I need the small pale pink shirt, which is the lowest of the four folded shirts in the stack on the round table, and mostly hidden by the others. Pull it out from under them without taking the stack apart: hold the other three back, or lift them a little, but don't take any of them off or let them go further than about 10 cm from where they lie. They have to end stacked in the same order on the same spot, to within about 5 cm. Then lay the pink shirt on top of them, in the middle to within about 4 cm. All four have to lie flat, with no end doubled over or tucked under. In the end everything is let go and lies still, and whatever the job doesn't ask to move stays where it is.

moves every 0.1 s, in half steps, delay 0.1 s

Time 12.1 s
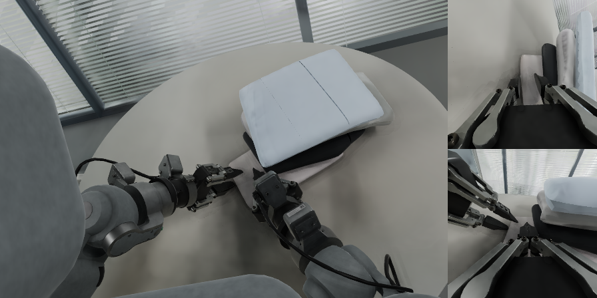C548 R459673383458526587589492545000e548661245 L450679383553565554562426528025e352657280

L502506496500500500480
L500512494498500500491
L500512494498500502491
L500512494498500502491
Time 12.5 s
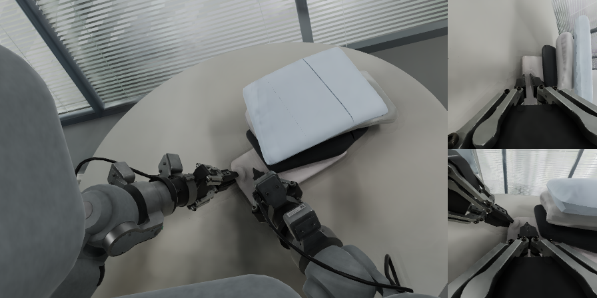C548 R459673383458526587589492545000e548661245 L450678384553565554561426528010e352657280

L500512494
L500500500500500500491
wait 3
L502502500500500500514
L506502502500500500514
L508504503500500500512
L506502504
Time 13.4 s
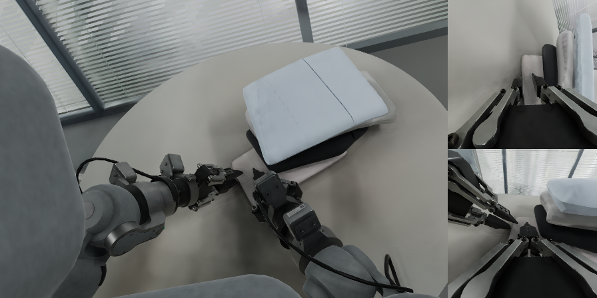C548 R459673383458526587589492545000e548661245 L450679384553565554561426528021e352657280

L504504504
L502506504
L502506502500500500477
L500504500500500500477
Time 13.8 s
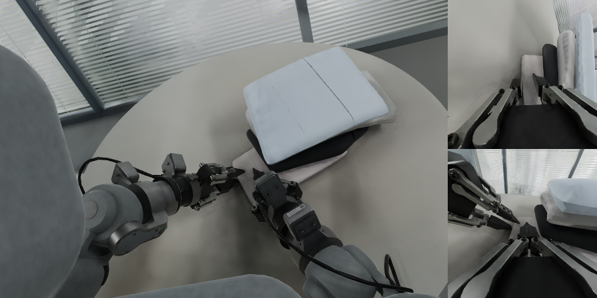C548 R459673383458526587589492545000e548661245 L451679384553565555561426528021e353658281

L500506498500500500480
L498508498498500502486
L498512496498500502491
L498512496498500502491
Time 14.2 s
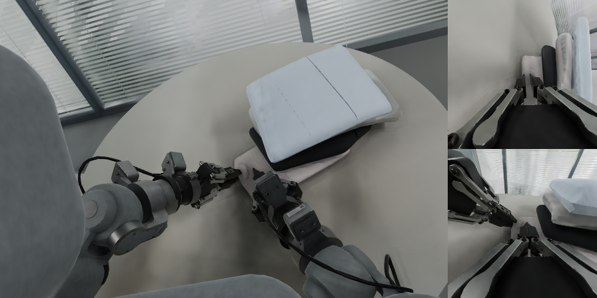C548 R459673383458526587589492545000e548661245 L451678385554564555561425528010e353658281

L498512496498500502491
L498512496
L498512496
L498512496
L498512496
L498512496
L498512496
L498512496
L498512496
L494506494
L491502493
L477502486
L467502481
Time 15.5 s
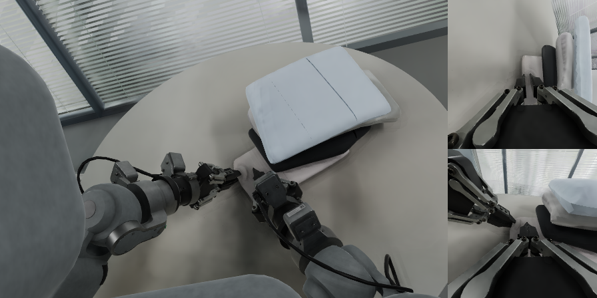C548 R459673383458526587589492545000e548661245 L450678383554565554561426528010e351657279

L460502477
L458502473
L452502470
L450502470
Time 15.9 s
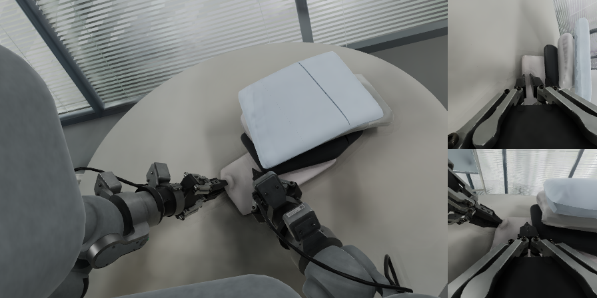C548 R458673382458526587589492545000e548661245 L443678379554565554561426528010e345654274

L448500470
L446500468
L445500465
L445500465
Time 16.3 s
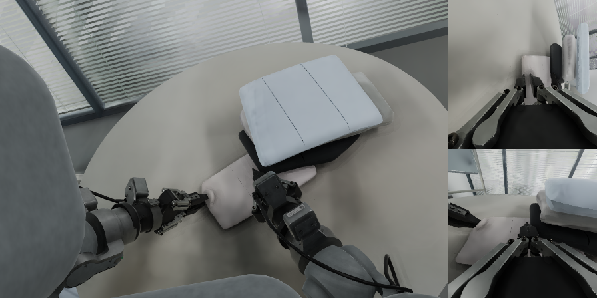C548 R459673382458526587589492545000e548661245 L432678372553565554561426528010e335645263

L447500466
L447498466
L447498466
L447498466
